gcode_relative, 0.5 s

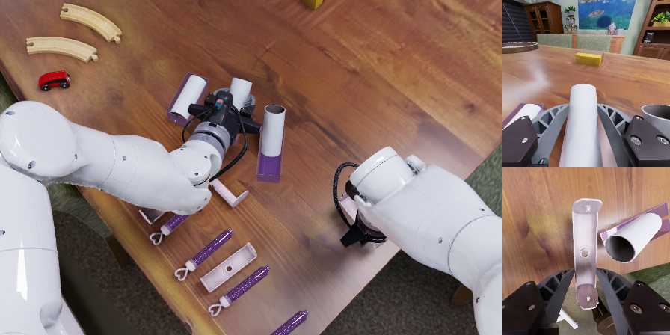R 467 -89 60, 12 -6 -99, 85 -51 13, 32. L 621 270 74, 90 10 -41, 11 -99 0, 38. Camera 99 -8 1055, 36 17 -92, 43 -90 0

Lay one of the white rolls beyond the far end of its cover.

T1 G91 G1 X-0.8 Y-1.0 Z4.2 A-0.1 B0.2 C-2.4 S24.9
T2 G91 G1 X0.4 Y-0.6 Z26.1 A-0.1 B-0.1 C-0.1 S31.4
